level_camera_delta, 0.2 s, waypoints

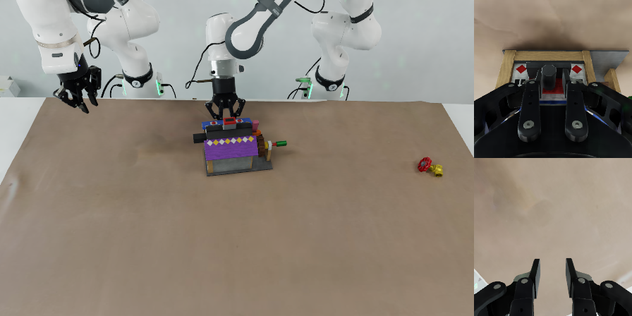R -390 601 626, -1 100 0, -50 -1 -87, 32. L -10 774 719, 10 83 -54, 99 -1 17, 28. Camera 853, 2 80 60, 100 -3 0

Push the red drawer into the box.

R500500500500500500499 L494497512498503500499
